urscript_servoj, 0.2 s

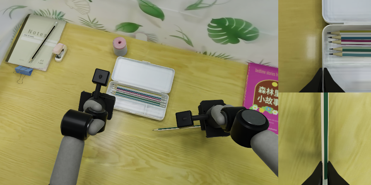R joints -52 53 -72 -96 -9 16 -57, 424 -193 48, -2 11 -99, 96 28 1, 6. L joints 19 0 -12 -128 -9 76 0, 457 130 26, 58 -3 -82, -7 -100 -1, 2. Camera 209 -34 804, 35 7 -94, 20 -98 0
servoj([-0.9103, 0.9195, -1.2627, -1.6741, -0.1626, 0.2877, -0.9965]) # right
rq_move(239) # right
servoj([0.3316, 0.0011, -0.2047, -2.2399, -0.1643, 1.3212, 0.0002]) # left
rq_move(249) # left

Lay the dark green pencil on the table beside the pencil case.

servoj([-0.8789, 0.9125, -1.2572, -1.6346, -0.1810, 0.2609, -0.9849]) # right
rq_move(251) # right
rq_move(255) # left
